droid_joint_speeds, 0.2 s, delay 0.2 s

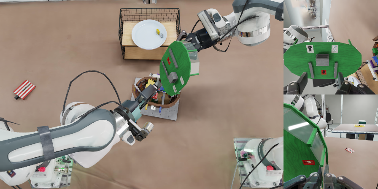R joints 22 -2 4 -130 83 105 -126, 368 -72 372, -28 93 -25, 96 29 -1, 4. L joints -46 -26 -27 -146 114 155 -39, 209 -4 400, 69 -67 -25, -10 26 -96, 58. Camera -41 28 1065, 32 2 -95, -1 -100 -3

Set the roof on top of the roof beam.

[0.03, -0.01, -0.03, -0.01, -0.01, 0.02, 0.01, 1.00, 0.00, 0.00, 0.00, 0.00, 0.00, 0.00, 0.00, 0.30]
